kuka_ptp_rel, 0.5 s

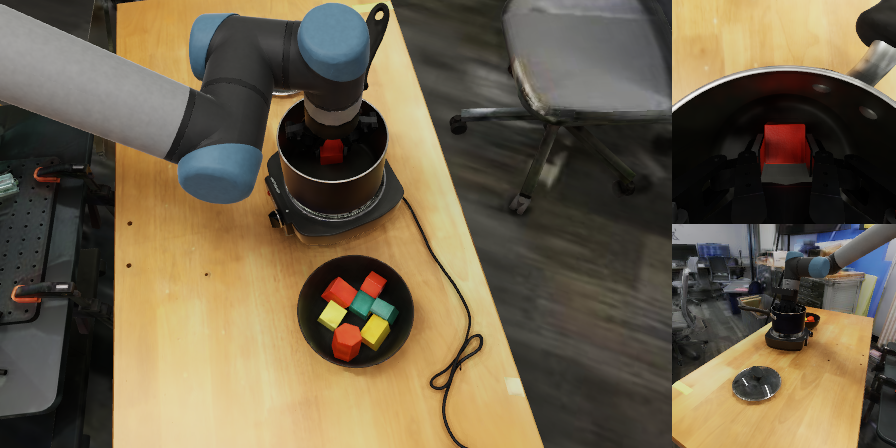R joints -189 -60 93 -120 -78 -103, 650 81 118, -1 21 -98, 100 6 0, 34. Camera 621 -402 795, 3 45 -89, 100 -8 0

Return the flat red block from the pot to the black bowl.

PTP_REL {A1 -7.00, A2 -9.64, A3 -6.49, A4 18.73, A5 -1.46, A6 -11.28}
GRIP(0.0)
